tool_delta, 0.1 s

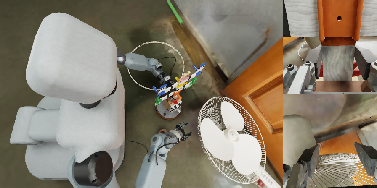R 297 1009 182, 69 62 38, -29 -24 93, 57. L 232 1012 400, 50 -6 -86, -87 0 -50, 44. Camera 1290, 0 93 38, 100 0 0

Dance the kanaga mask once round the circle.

R500500500500500500501 L494499500500500500456
